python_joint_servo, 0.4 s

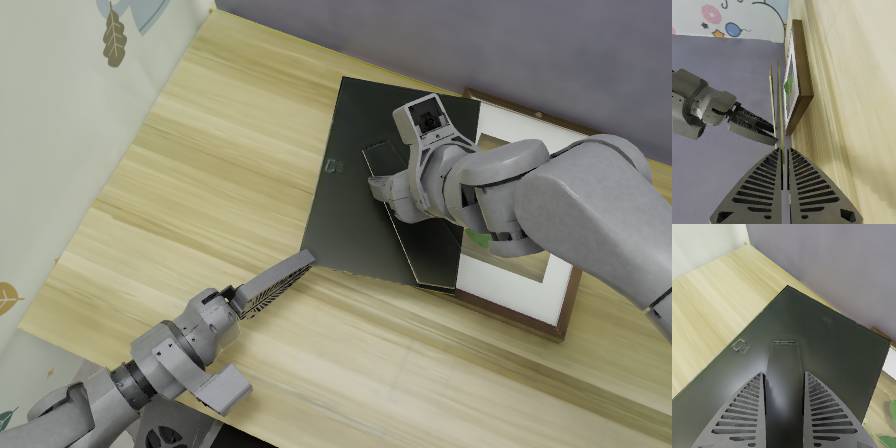R joints 16 -54 -96 -112 99 -51 -18, 547 -51 89, 35 37 -86, 74 -67 1, 50. L joints 119 10 11 -123 96 -11 11, 390 17 70, 88 -46 -10, -9 4 -100, 7. Camera 190 -117 831, 33 14 -93, 40 -92 0
right.servo_j([0.276, -0.941, -1.669, -1.954, 1.733, -0.891, -0.313])
right.gripper.move(0.050)
left.servo_j([2.075, 0.178, 0.199, -2.147, 1.667, -0.197, 0.197])
left.gripper.move(0.007)

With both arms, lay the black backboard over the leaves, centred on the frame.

right.servo_j([0.239, -1.047, -1.618, -1.945, 1.654, -0.920, -0.228])
right.gripper.move(0.009)
left.servo_j([1.965, 0.159, 0.265, -2.099, 1.692, -0.214, 0.132])
left.gripper.move(0.003)
